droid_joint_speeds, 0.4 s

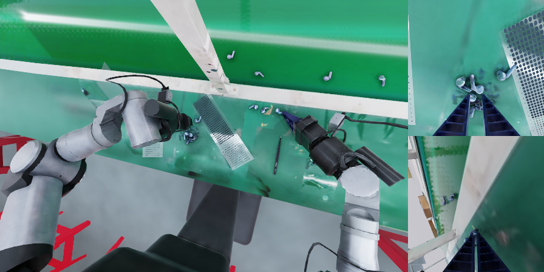R joints -15 -32 9 -75 -91 46 -67, 448 -181 22, 59 59 -55, -47 -30 -83, 6. L joints -47 46 -50 -101 59 90 10, 330 160 45, 1 -1 -100, 38 -92 1, 19. Camera 365 -74 686, -8 23 -97, 21 -95 -24

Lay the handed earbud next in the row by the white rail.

[0.02, -0.01, -0.02, -0.01, -0.01, 0.01, -0.01, 0.80, 0.00, -0.04, -0.01, 0.15, -0.02, -0.06, -0.01, 0.82]
